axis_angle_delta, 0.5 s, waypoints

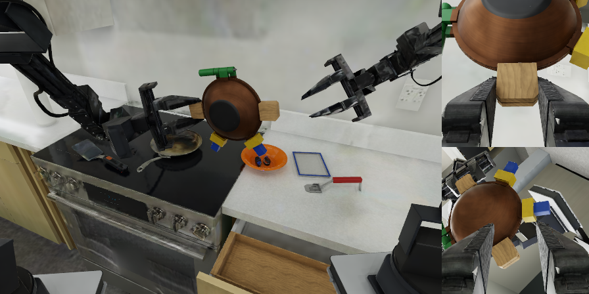R 331 -221 359, -5 90 -43, -58 -38 -72, 38. L 340 26 353, -5 -98 18, -11 -17 -98, 34. Camera -186 16 596, 84 -6 -54, -8 -100 0

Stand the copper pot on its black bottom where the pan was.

right position: -0.2 4.2 3.6; rotation: 0.57 -0.66 0.49 36.6; gripper: 3.8
left position: 0.0 0.0 0.1; rotation: -0.43 0.86 0.29 0.6; gripper: 0.0
